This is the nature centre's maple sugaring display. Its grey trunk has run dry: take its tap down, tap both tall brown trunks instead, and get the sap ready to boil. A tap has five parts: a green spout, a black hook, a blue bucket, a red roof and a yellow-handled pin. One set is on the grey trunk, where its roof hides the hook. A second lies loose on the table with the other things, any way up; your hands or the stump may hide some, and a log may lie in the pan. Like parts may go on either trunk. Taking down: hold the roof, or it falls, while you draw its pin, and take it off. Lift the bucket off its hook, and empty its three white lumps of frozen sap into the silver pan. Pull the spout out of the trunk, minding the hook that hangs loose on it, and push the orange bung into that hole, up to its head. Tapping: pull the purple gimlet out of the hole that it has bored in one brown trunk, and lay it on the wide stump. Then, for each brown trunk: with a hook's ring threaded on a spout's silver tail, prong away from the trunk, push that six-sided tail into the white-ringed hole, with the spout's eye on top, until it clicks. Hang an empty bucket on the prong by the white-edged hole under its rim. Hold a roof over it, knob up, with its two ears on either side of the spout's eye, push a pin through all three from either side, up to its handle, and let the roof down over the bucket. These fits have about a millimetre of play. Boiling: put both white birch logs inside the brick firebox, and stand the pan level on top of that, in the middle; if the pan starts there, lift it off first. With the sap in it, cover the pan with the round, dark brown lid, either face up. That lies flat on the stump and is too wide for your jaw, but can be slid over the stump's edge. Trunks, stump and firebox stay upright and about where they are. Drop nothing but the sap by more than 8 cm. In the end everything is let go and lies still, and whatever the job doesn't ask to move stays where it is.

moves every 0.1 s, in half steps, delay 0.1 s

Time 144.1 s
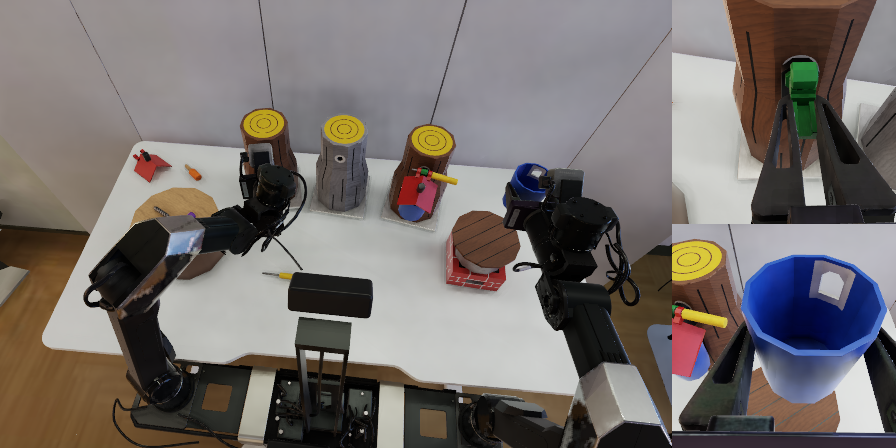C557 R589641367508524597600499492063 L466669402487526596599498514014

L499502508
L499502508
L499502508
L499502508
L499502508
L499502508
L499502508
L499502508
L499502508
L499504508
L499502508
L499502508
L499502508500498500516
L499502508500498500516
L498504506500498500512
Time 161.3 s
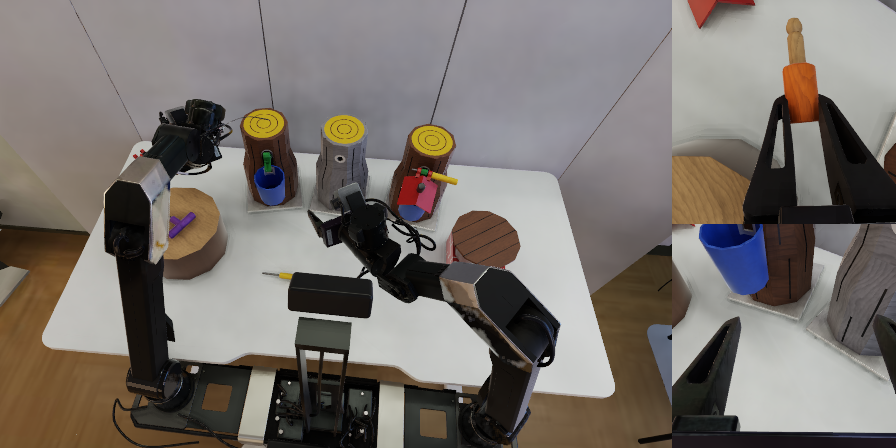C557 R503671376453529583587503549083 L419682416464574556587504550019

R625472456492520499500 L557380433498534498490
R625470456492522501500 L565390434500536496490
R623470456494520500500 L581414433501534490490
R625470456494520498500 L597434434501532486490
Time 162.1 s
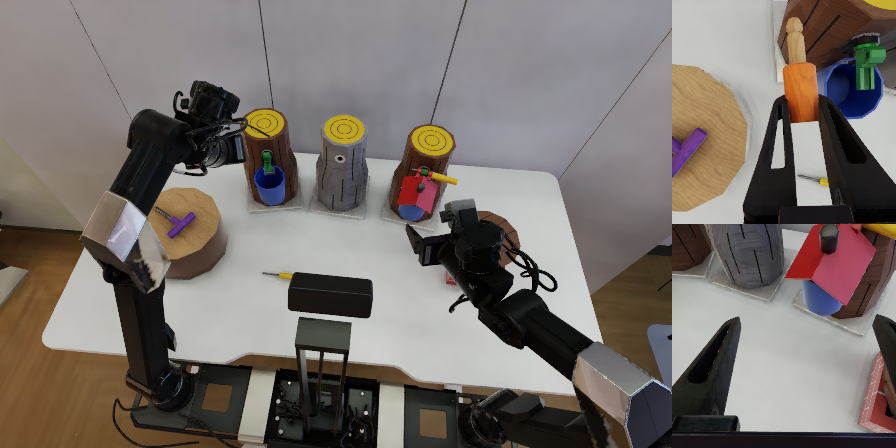C557 R548661360475539589597506525083 L449653392500577563599491511019

R625456458498522500500 L623512438506524469490
R627456457498524500500 L626522447506522471490
R627458459498524500500 L625540464508520473490
R627460459496526500500 L627552480512520475490
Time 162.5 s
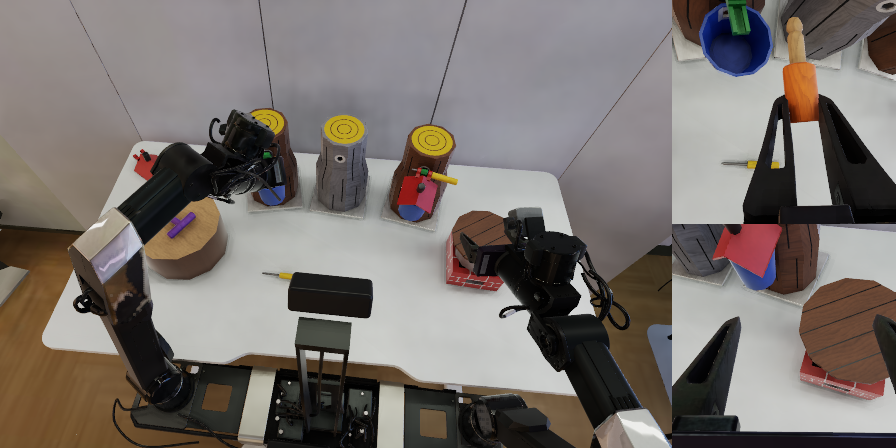C557 R574655350486544589599506512083 L476655381529570565594466495019

R612466467496524500500 L614568495510516479490
R594470474498522500500 L607574505510512481490
R579478479496518500500 L578558522507508487490
R571482480496516500500 L555546532504508496490
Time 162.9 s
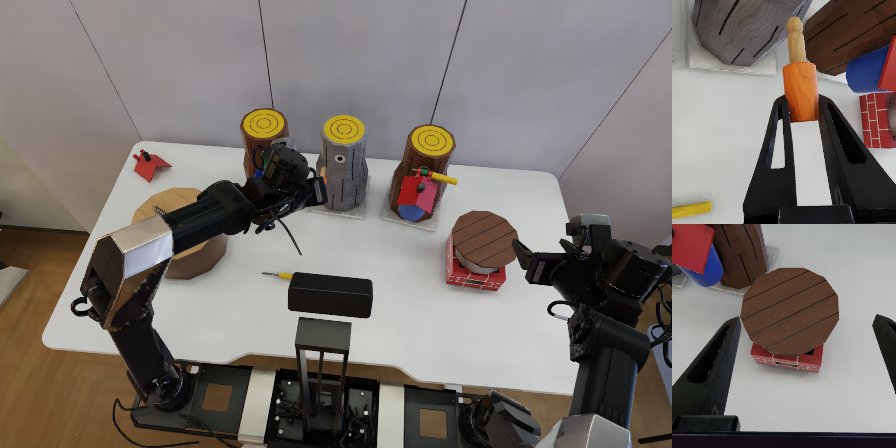C557 R592650344496546589600506502083 L496663381545558568586453483019

R545486490498510500500 L529524540
R520492498 L513516541
R504494502 L504506528
R502496502 L503502512
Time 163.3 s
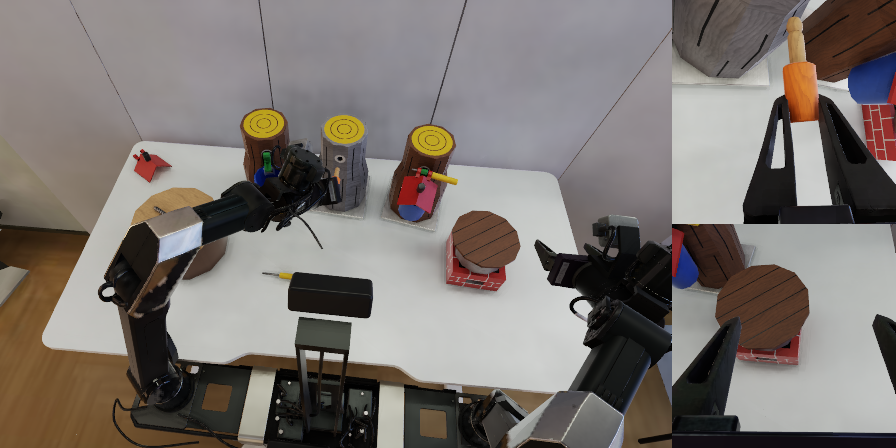C557 R600648341502548588600507495083 L503670387548557567585452479019

R502496502 L504502502
R502496502
R502496502 L502504502
L502504502
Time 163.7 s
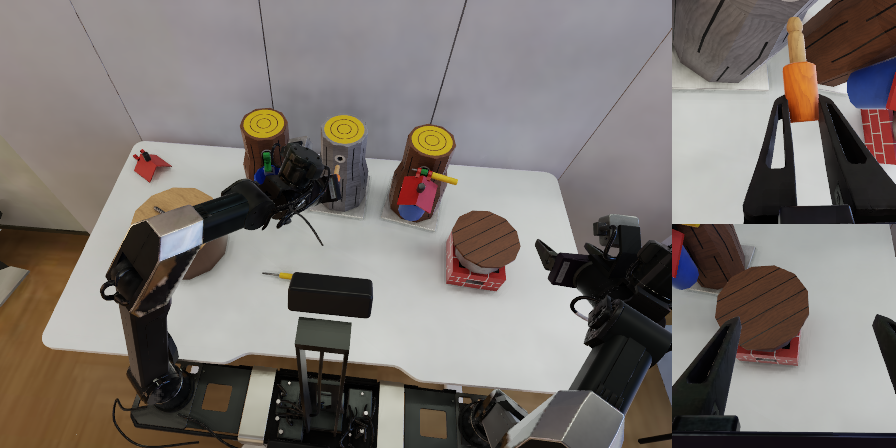C557 R600648341502548588600507495083 L503669388548556567585452479019

hold
hold
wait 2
L503498508498498500490
L505498516
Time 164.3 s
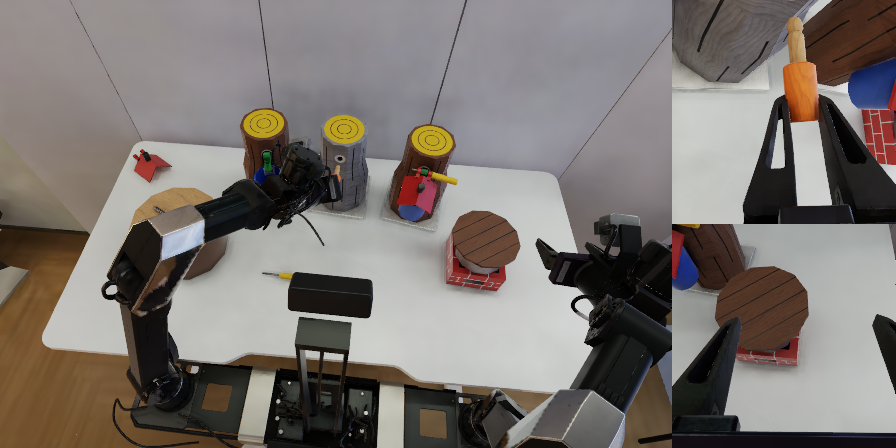C557 R601648341502548588600507495083 L503670388548556567585452480019

L504502520
L501506518
L499504514
L499502512
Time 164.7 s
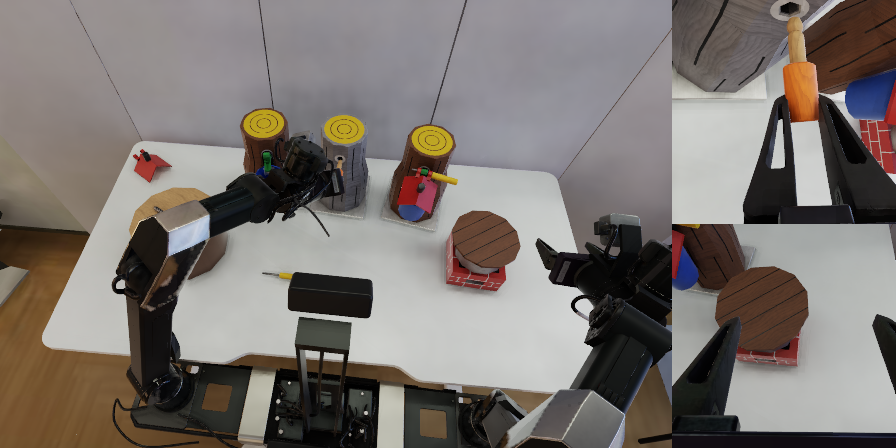C557 R601648341502548588600507495083 L504669392548556567585451480019

L499502512
L499504512
L499504512
L501504514
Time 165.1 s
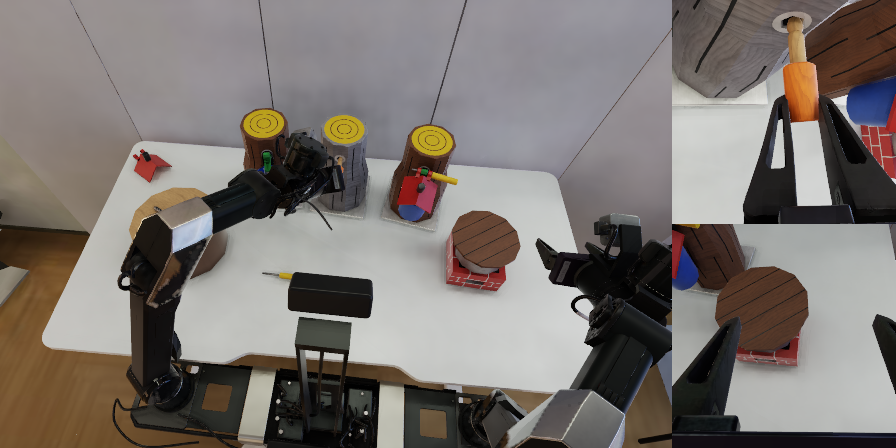C557 R601648341502548588600507495083 L505669394548557567585451480019

L501502516
L502504520
L501502514
L501504512
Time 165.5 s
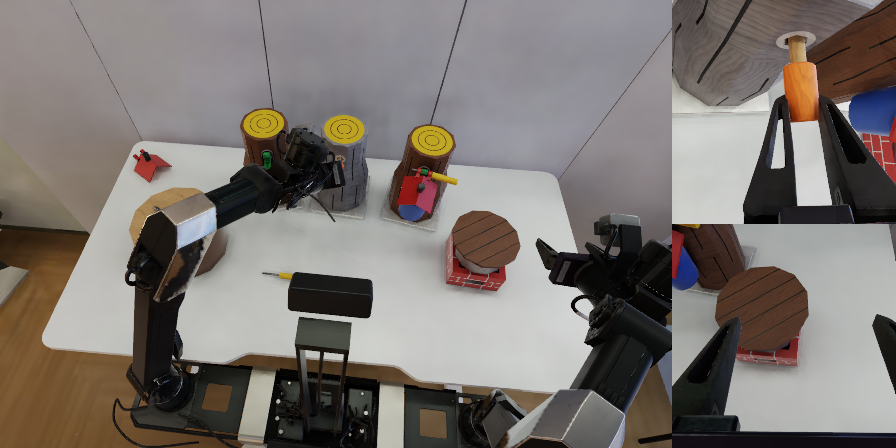C557 R601648341502548588600507495083 L505669397548557567585451480019

L503502512
L503502514
L503504514
L503504516
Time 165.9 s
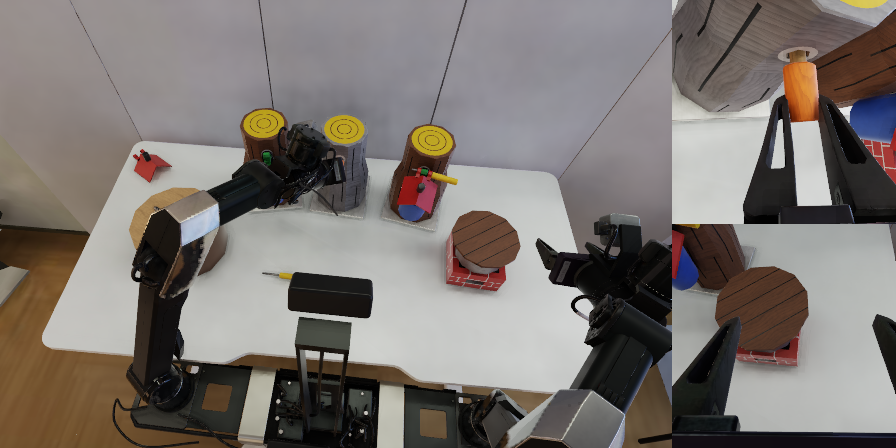C557 R601648341502548588600507495083 L505669399548557567585452481019

L503504514
L503504510
L503504508
L503504508
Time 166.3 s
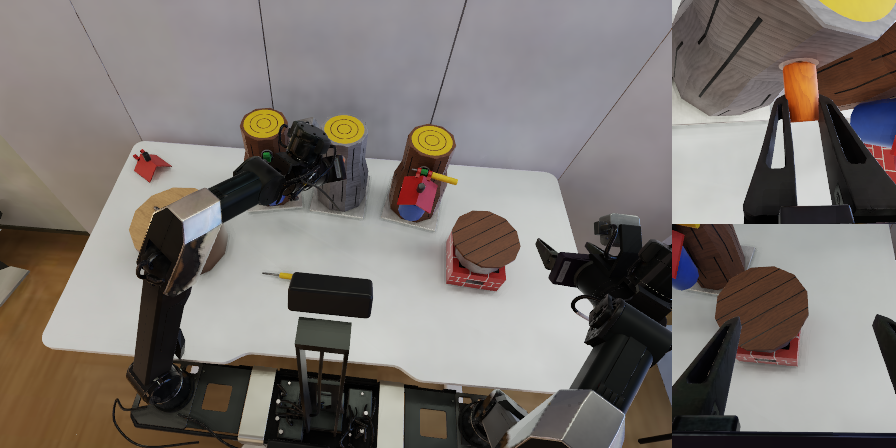C557 R601648341502548588600507495083 L505669400547557567585452481019

L502504506
L502504506
L500504506
L502504506
L502504506
L502504506
L502504506
L502504506
L502504506
L502504506
L502504506502500500516
L500504506502500500516
L500504506500498500513
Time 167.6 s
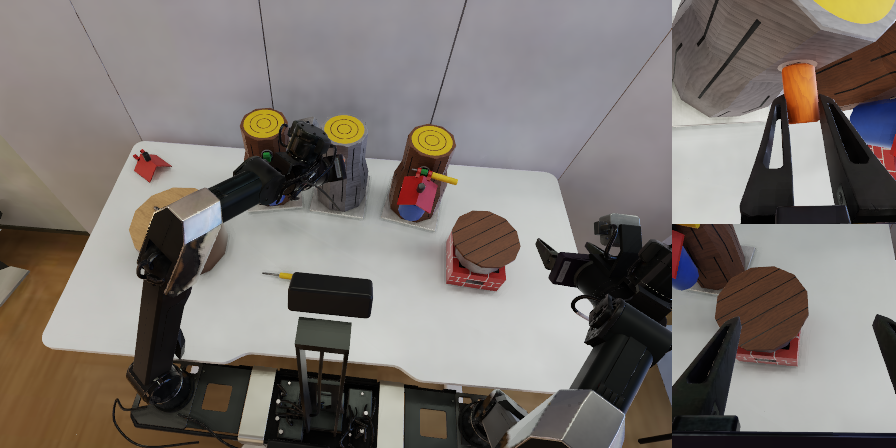C557 R601648341502548588600507495083 L506668401548556567585451480026

L496504498
L498502496
L500496498
L500496498
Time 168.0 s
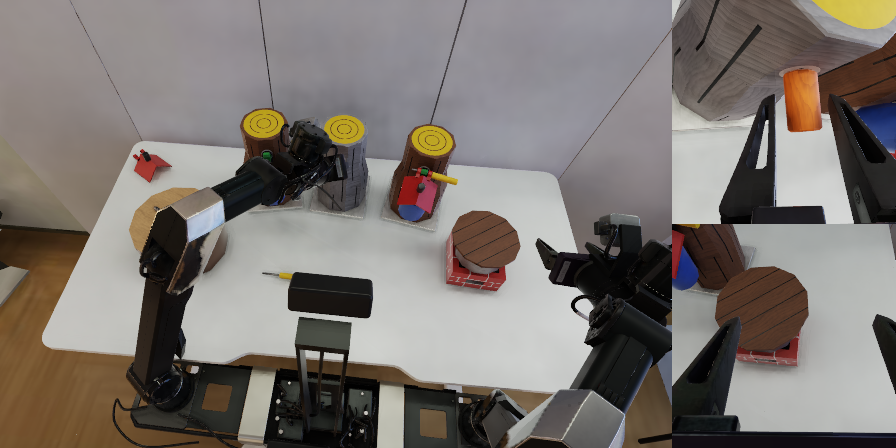C557 R601648341502548588600507495083 L506670401548557567585452480033

L491486485
L481476469
L470460454
L463450443
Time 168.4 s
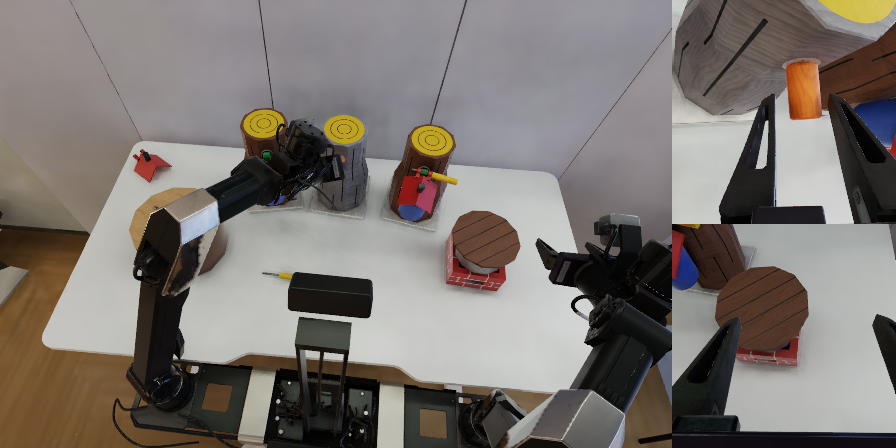C557 R601648341502548588600507495083 L504668400547557567586452481033

L457484435509526507500
L448518432513552515500
L437552437512558519500
L437562445514560521500
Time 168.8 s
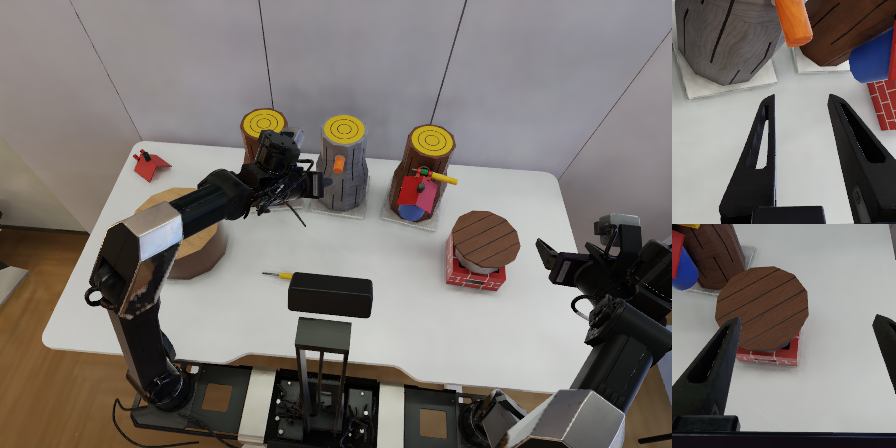C557 R601648341502548588600507495083 L496667386559557557581460456033

L441570447514562523500
L441572447512560523500
L444574448510560523500
L446576448510560523500
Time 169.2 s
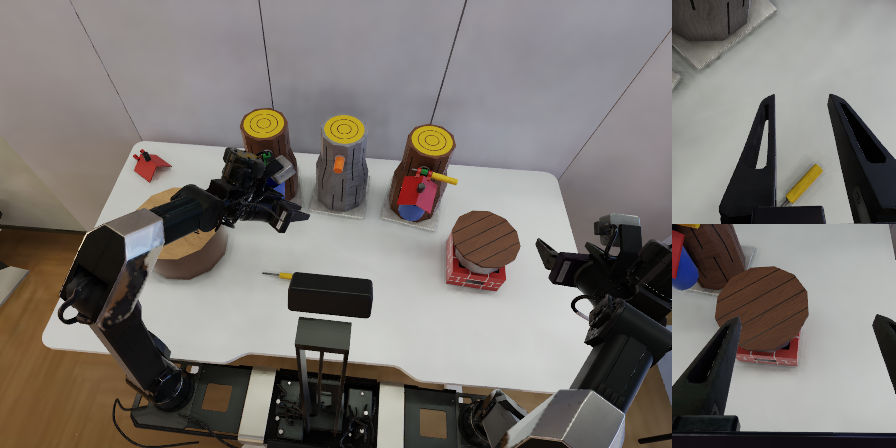C557 R601648341502548588600507495083 L486680375571563533555480419033

L446578450508560523500
L448578448508560525500
L450576452506556526500
L452572454506556524500
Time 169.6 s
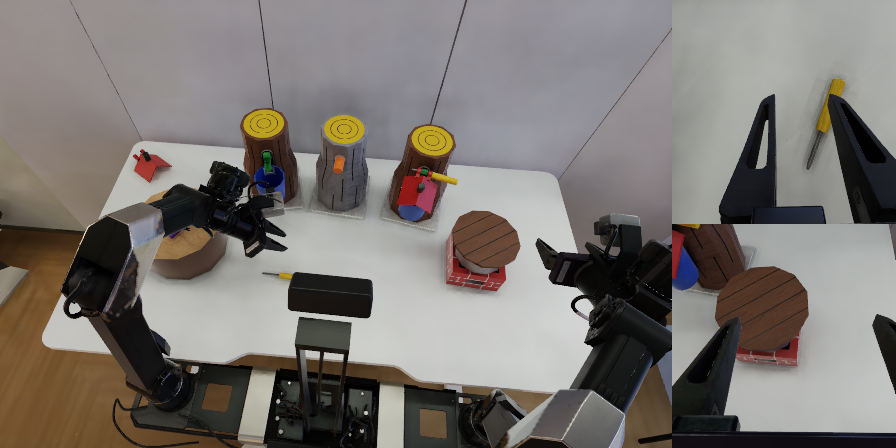C557 R601648341502548588600507495083 L477692366569572511519496402033

L463558463501542518500
L472544472499528514500
L485524485501516508500
L494510495
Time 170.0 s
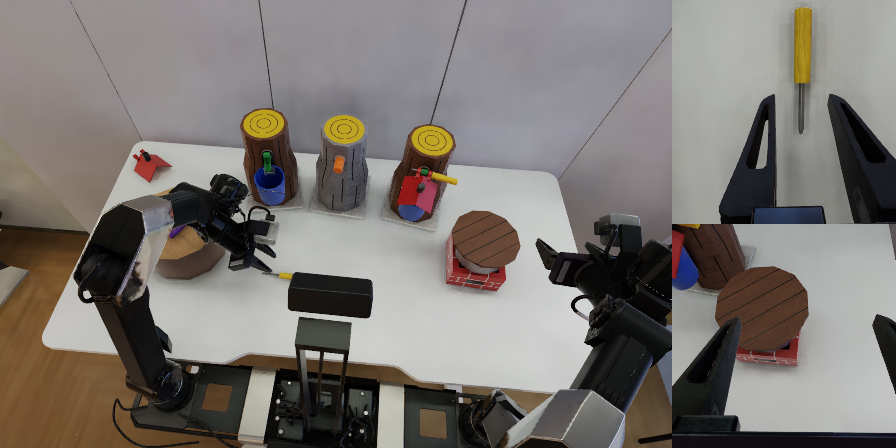C557 R601648341502548588600507495083 L469704358559580493485502401033

L498504498
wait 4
L508512497
L516522497
L524532494502500500500
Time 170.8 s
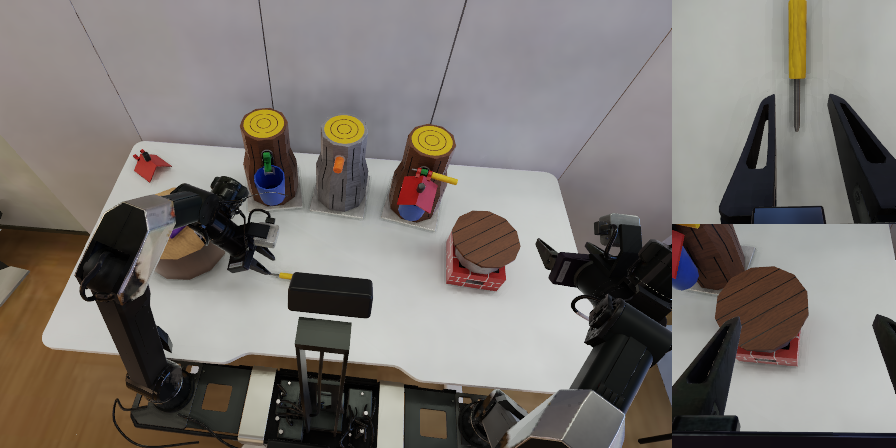C557 R601648341502548588600507495083 L469706357559581492485501401033

L527538492
L523532490
L519526492
L520522494
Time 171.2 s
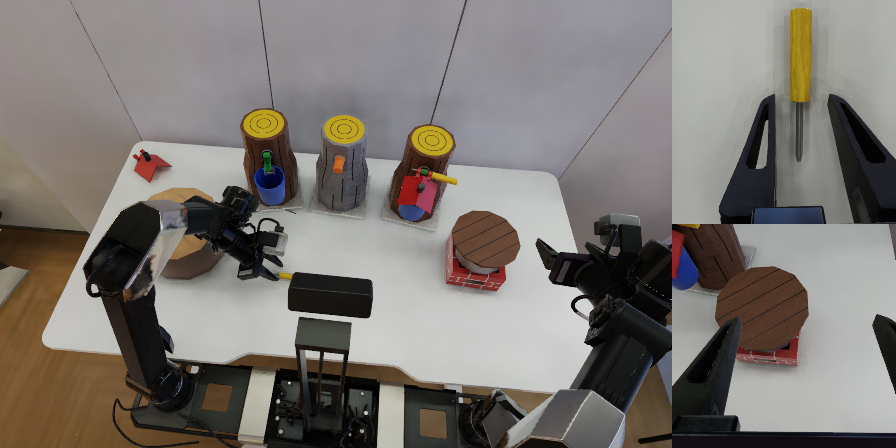C557 R601648341502548588600507495083 L473712357559581493485502401033

L518520497
L512512497502502500467
L506506498502502500467
L506500498500502500481
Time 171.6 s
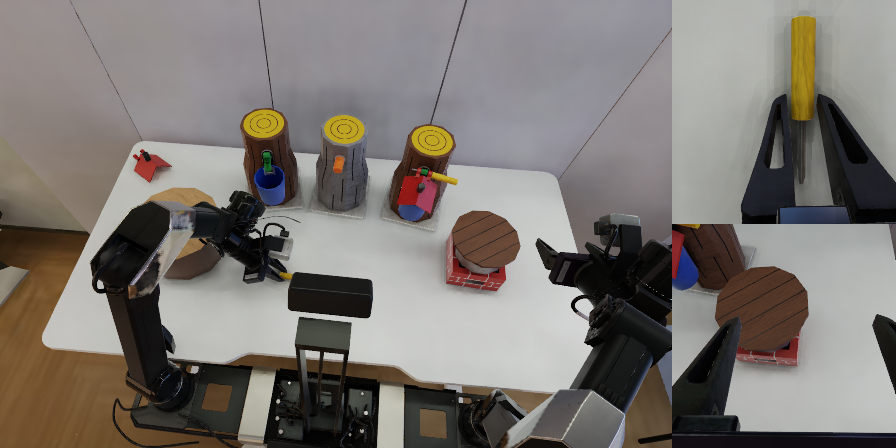C557 R601648341502548588600507495083 L475715356558581493485503401016

L504500498500500500489
L504500500502500500490
L504498498502502500490
L504484498
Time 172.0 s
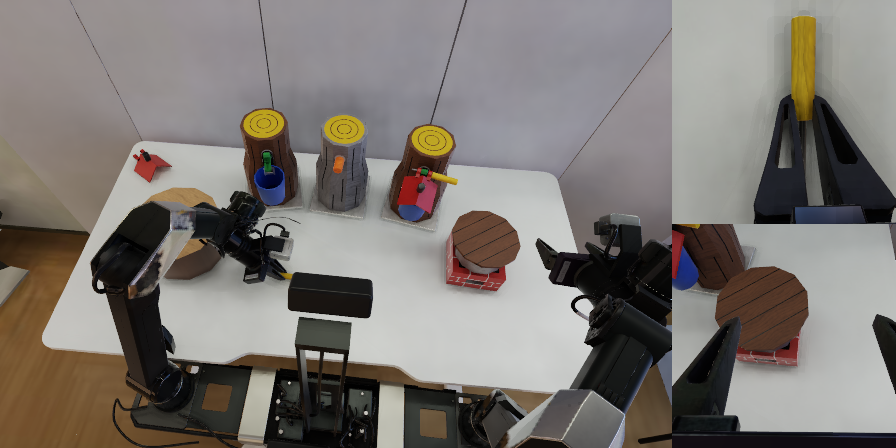C557 R601648341502548588600507495083 L476715356558581494485503401012

L502468500
L502454502
L503440508
L502448506506500498490
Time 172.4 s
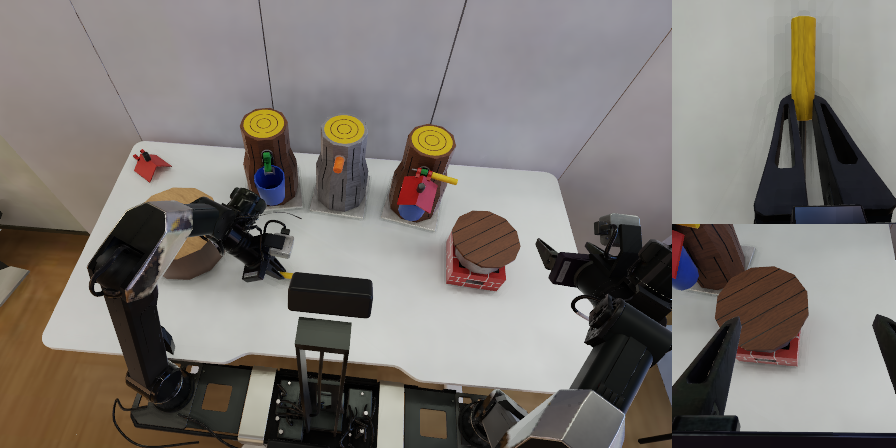C557 R601648341502548588600507495083 L476710355557582491485500401012

L502458506506500498490
L500476502
L500486504
L500494502
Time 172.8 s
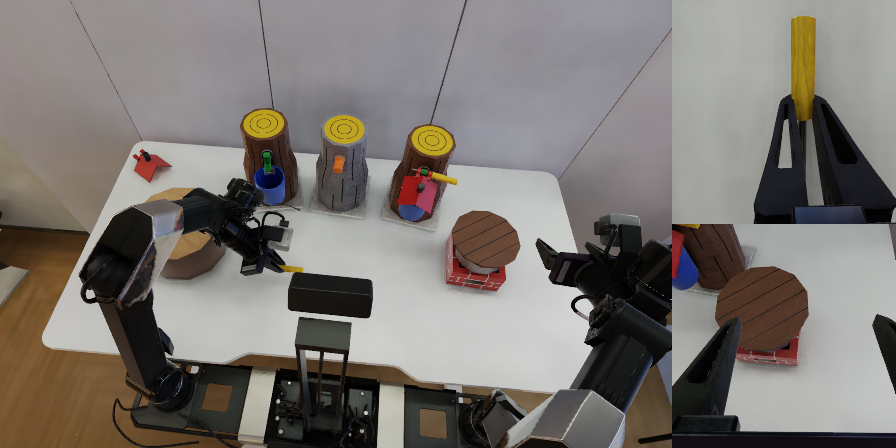C557 R601648341502548588600507495083 L476704356558581493485502401012

L500494502
L500496502
L500496502
L500496502
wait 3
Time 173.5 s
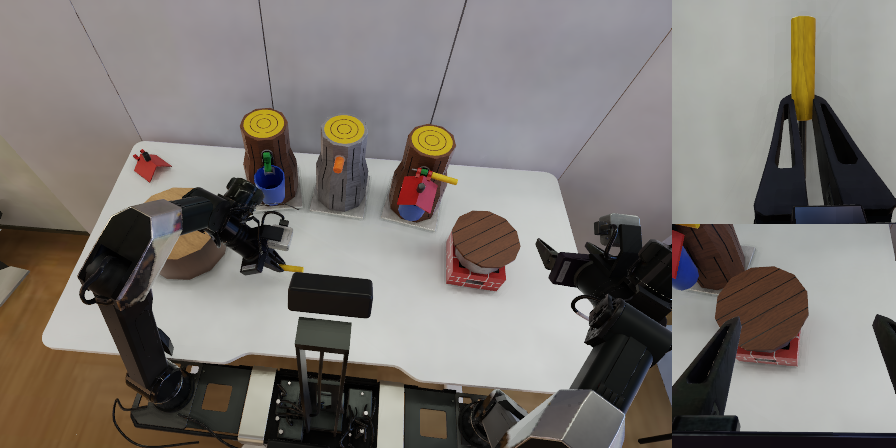C557 R601648341502548588600507495083 L476704356558581493485503401012

hold
R474508506507492491500 L495488516496484498490
R449516512512486481500 L489476531492468499490
R417530515516476475491 L480456552490450499490
R403534518520470470491 L475444564488436501490
R384542524523464466487 L474440572488432499490
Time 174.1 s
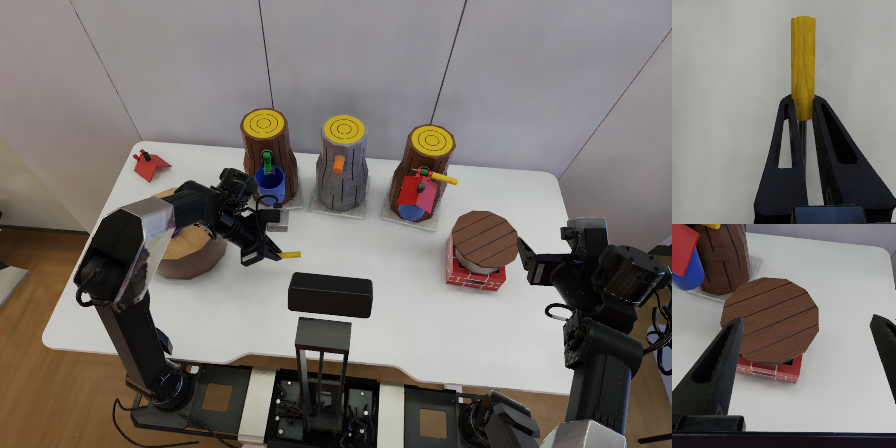C557 R594649344501541591600494501080 L474700361558581500506496400012

R366548527525458460492 L476442572488432499490
R354554528524452456488 L479456556490446501490
R352558528524452456491 L487466541494464500490
R356564530522456456488 L492486521496482500490
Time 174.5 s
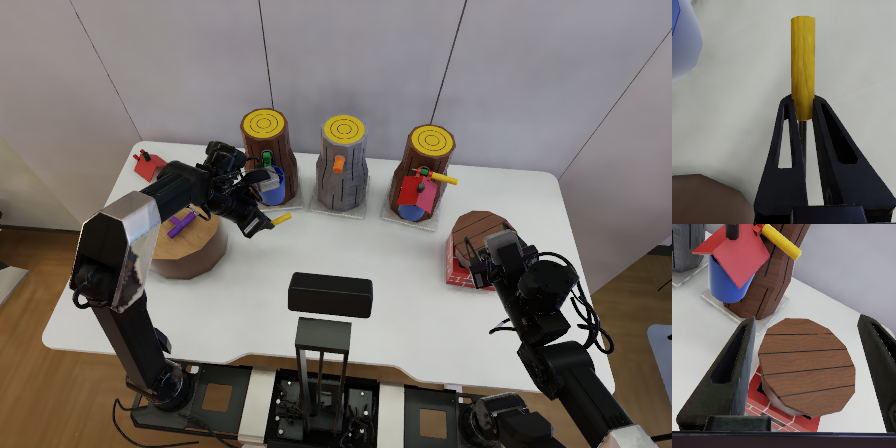C557 R568655351486520597588459522062 L469688375553582521553488416012

R360566530520458454492 L497498508
R364564529522460454488 L498506502
R366564529522460454491 L498506502
R368562531522462454488 L498506500
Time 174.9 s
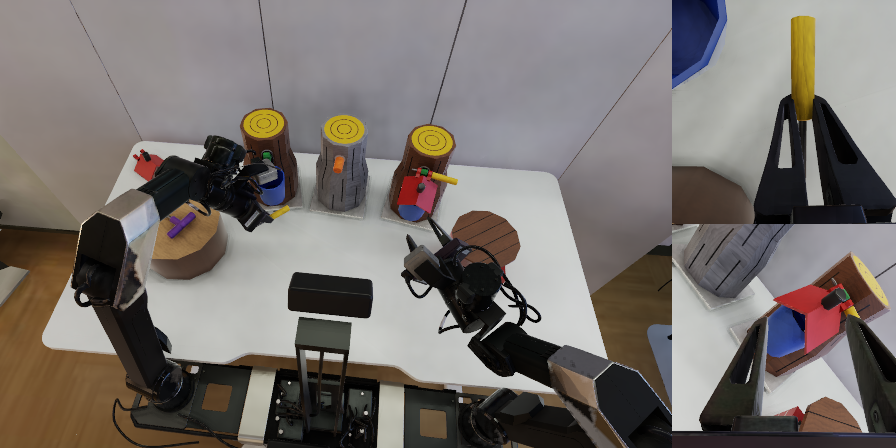C557 R540663358463509593561428532047 L469686377552582523556487418012

R368556531524462454492 L498504500
R368554533526462456494 L498504500
R368546533527462458500
R370546535527464458500
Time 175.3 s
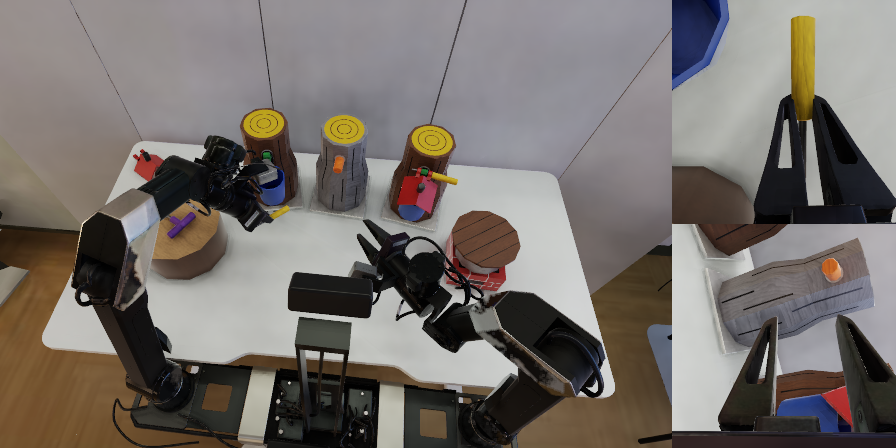C557 R514674364442509581524407527037 L468686377552582523557487419012

R372544533527464458500
R384538532523468464500
R396532531519472468500
R426518530511484483500
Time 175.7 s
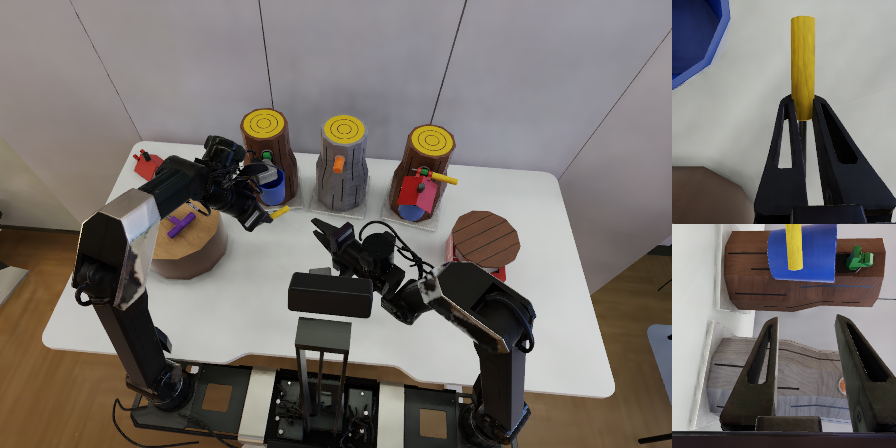C557 R491682370427515567490401511036 L468686377552582523557487419012

R450508530504496498500
R475502516
R490502505
hold
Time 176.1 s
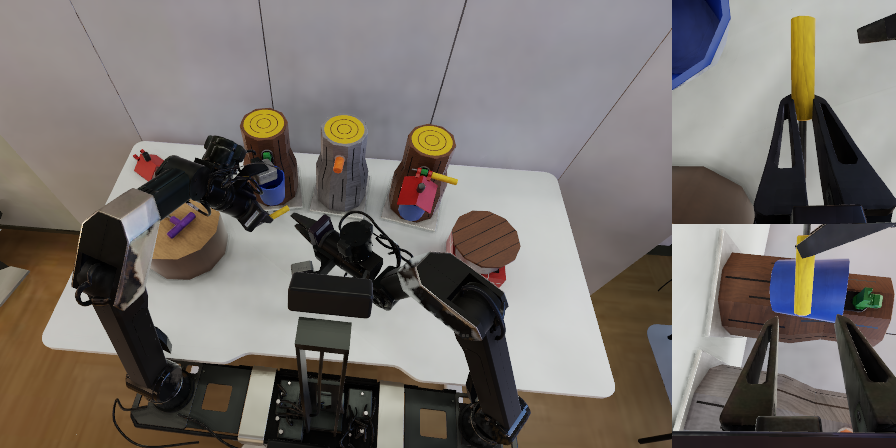C557 R482684375425515564486401507036 L468686377552582523557487419012

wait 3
R489500507498500500500
R479502514496500500500
R474506520
R474508522496500500500
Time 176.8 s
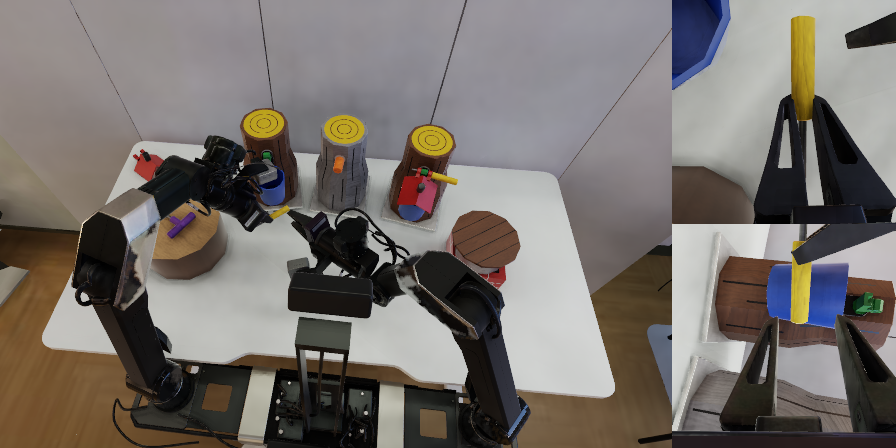C557 R480684377425516564486401508036 L468686377552582523557487419012

R477508518
R483504515
R485504511
R487506511
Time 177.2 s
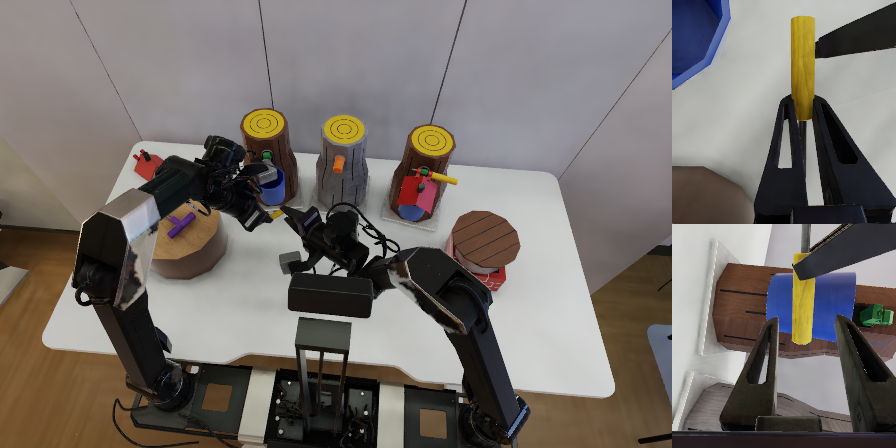C557 R476685380425517564486401509036 L468686377552582523557487419012

R491504507
R491504507
R491504509
R489506509
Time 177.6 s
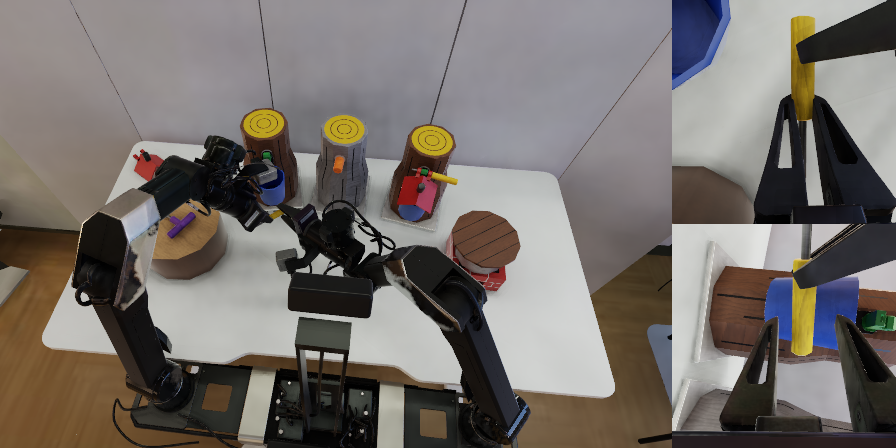C557 R474685382425517564486401509036 L468686377552582523557487419012

R493506507498500500464
R496502502498500500464
R500500500498500500479
R500498500500500500488
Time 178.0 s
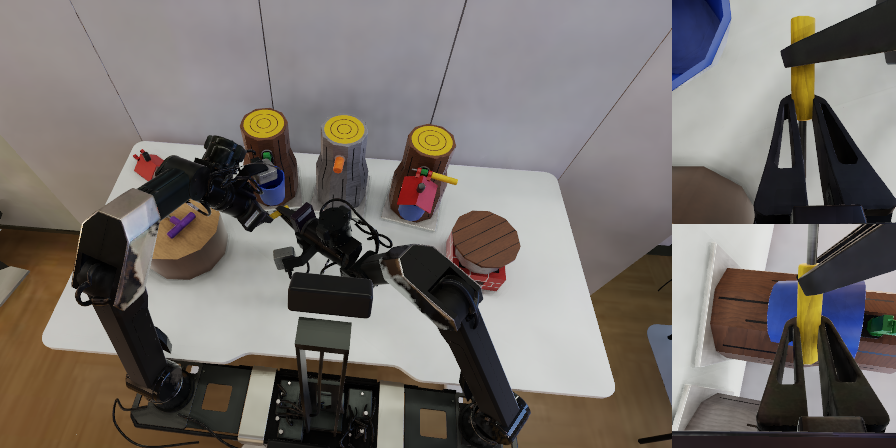C557 R473686383425517564486402510012 L468686377552582523557487419012

R500498500500500500489
R500500500500500500489
R500500500
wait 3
L500500500500500500518
L500500500500500500518
L500500500500500500514
hold
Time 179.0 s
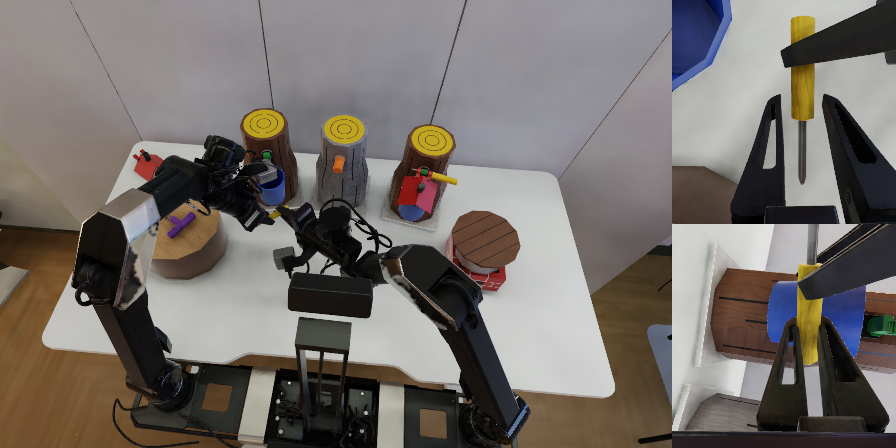C557 R473686383425517564486402510012 L468686377552582523557487419027

hold
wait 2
L492482495
L483466491502502498500
L471444488
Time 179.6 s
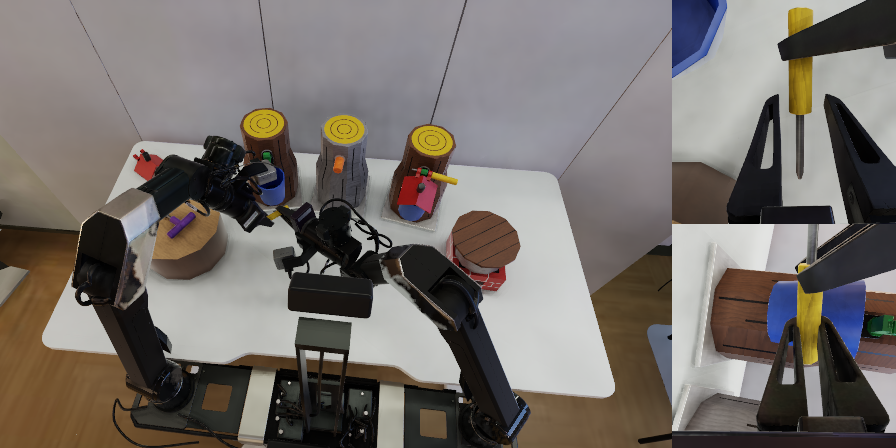C557 R473686383425517564486402510012 L467686376551583522557486419029

L461430485
L467436489
L475450492
L488474495
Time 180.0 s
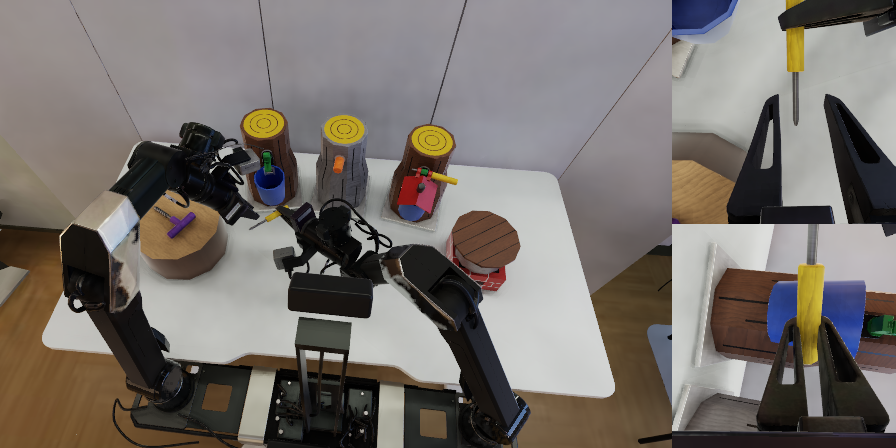C557 R473686383425517564486402510012 L462676374552583522556487418029

L494488498
L498496500
L498496500
L500496500
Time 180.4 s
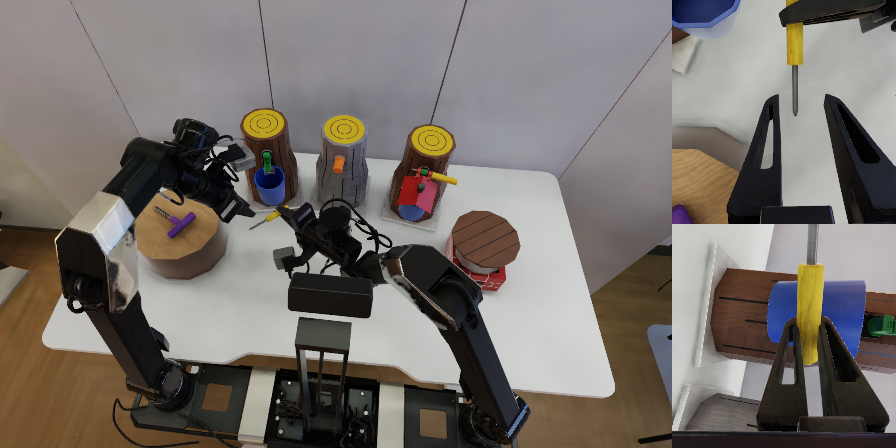C557 R473686383425517564486402510012 L460673373552582523556487418029

L500496500
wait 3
L489508517500492502500
L479516534500486502500
L457522566502474502500
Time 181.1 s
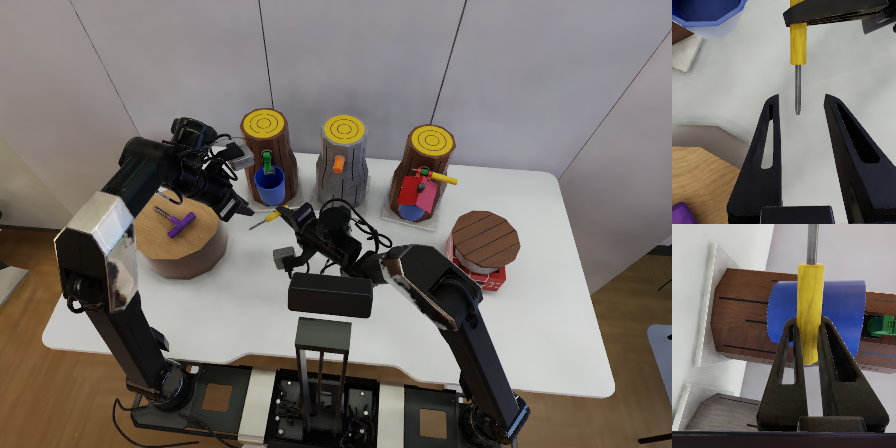C557 R473686383425517564486402510012 L459673375551582525558487420029

L443530589504466504500
L426536604506460503505
L417538607508458503505
L404540602508456503500
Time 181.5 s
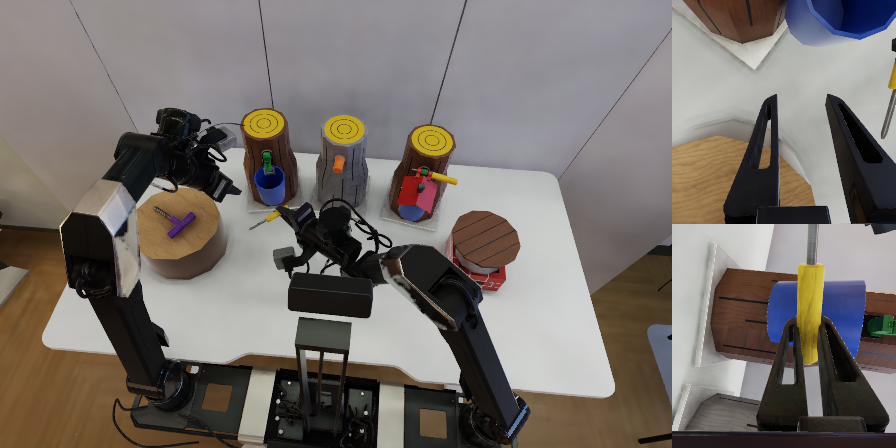C557 R473686383425517564486402510012 L447677392543581540576492435032

L399544593506456502500
L393544585506456502500
L386542580506456502500
L381542570506456502500
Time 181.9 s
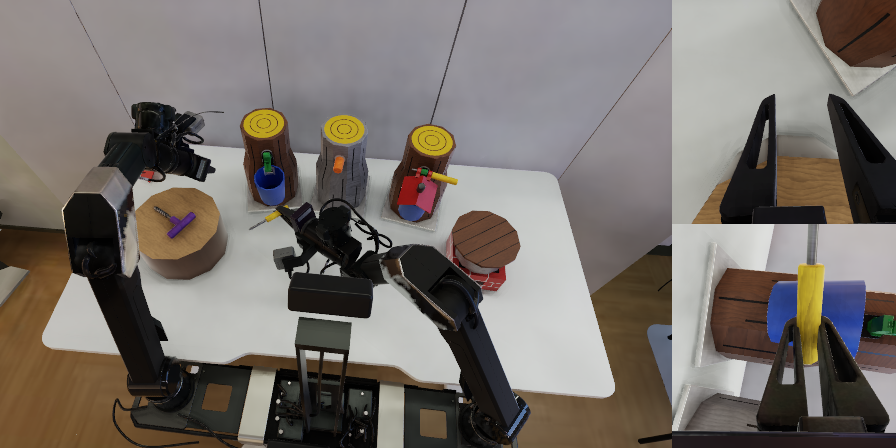C557 R473686383425517564486402510012 L430682408529578555591496458033

L377542564508458501500
L374540555508458501500
L369542545508456501500
L377540536508460501500
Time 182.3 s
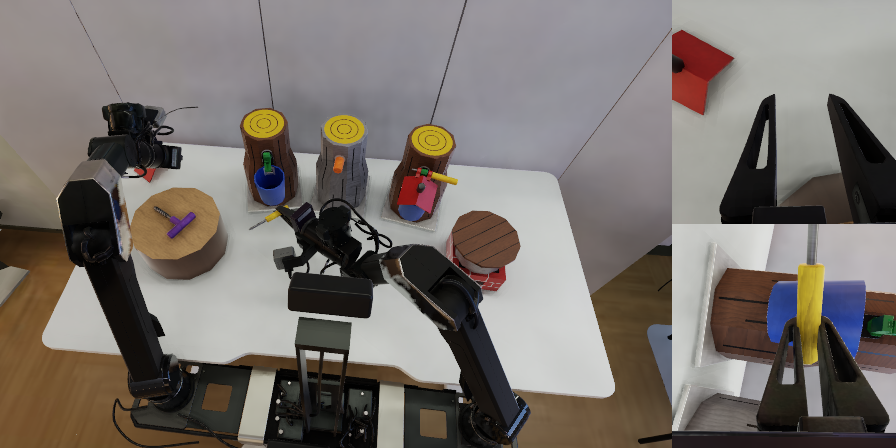C557 R473686383425517564486402510012 L402689423507574567600499491033

L386536527508464501500
L417528519504474500500
L443522511502484500500
L474514506502492500500
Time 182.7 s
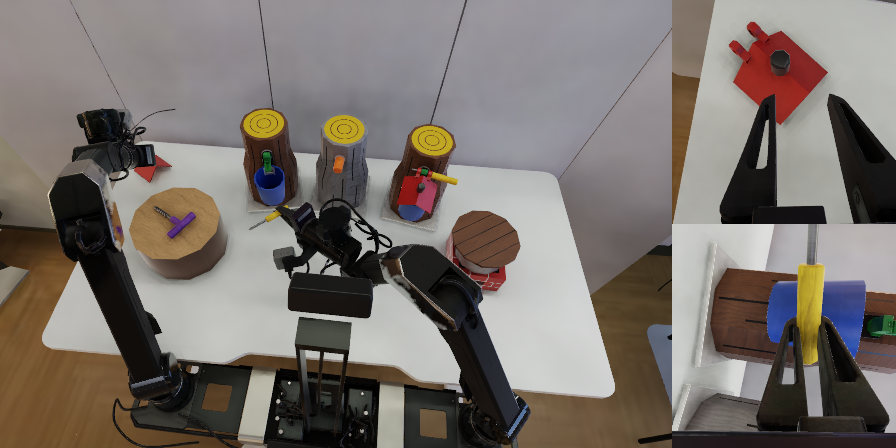C557 R473686383425517564486402510012 L384694427492571570599499511033

L490504505
hold
hold
hold
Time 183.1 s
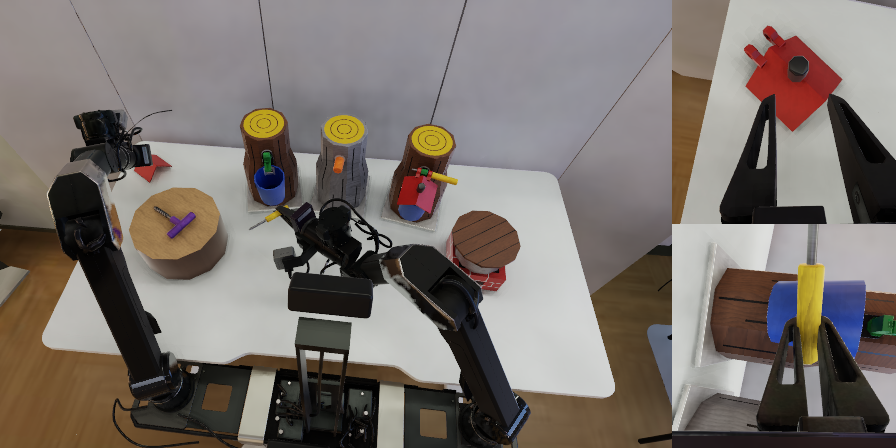C557 R473686383425517564486402510012 L380695428490570571599499515033

L501510510
L504522520
L502534526
L503540532
L502532530
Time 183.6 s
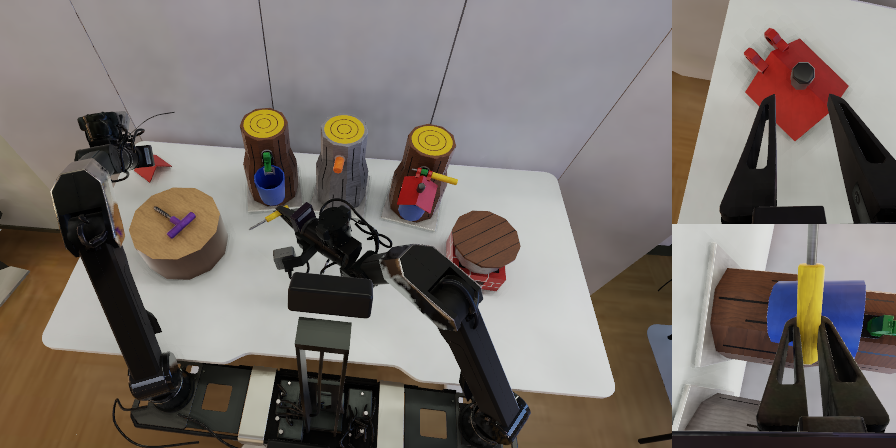C557 R473686383425517564486402510012 L379699431490570571599499515033

L502528526
L502522522
L502520520
L503512514500502502467
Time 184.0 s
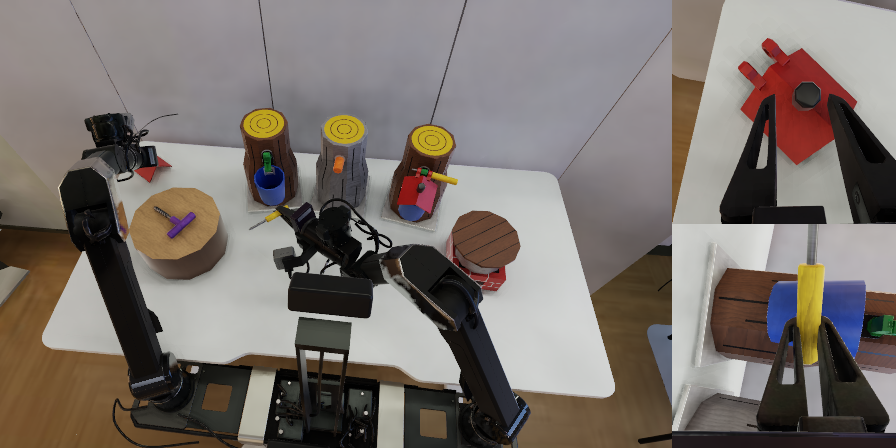C557 R473686383425517564486402510012 L379703435490570571599499515033

L505506508498502502467
L506500505500502500481
L506500503500502500487
L506500502500500500487
